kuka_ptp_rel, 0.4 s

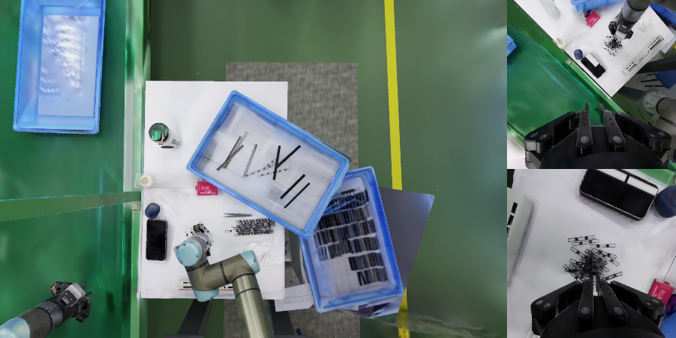R joints 111 -66 106 -130 -90 91, 483 120 43, -1 0 -100, 94 35 0, 7. L joints 104 -101 98 -88 -90 240, 369 440 349, 0 1 -100, -72 -70 0, 23. Camera 707 -73 1323, 4 0 -100, 0 -100 0

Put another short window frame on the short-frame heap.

R: PTP_REL {A1 -0.02, A2 -0.77, A3 -0.39, A4 1.10, A5 -0.04, A6 0.23}
R: GRIP(22.6)
L: GRIP(22.7)
